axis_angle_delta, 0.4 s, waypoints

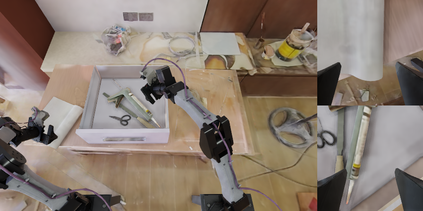R 521 30 213, 42 60 -68, 81 -59 -2, 75. L 335 583 102, 53 -24 -81, -39 -92 1, 86. Camera 63 0 977, 45 -1 -89, 0 -100 1

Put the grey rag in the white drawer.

right position: 1.6 -16.5 0.4; rotation: -0.01 0.18 -0.98 27.5; gripper: 7.6
left position: 0.0 0.0 0.0; rotation: 0.85 -0.50 -0.13 0.1; gripper: 8.7
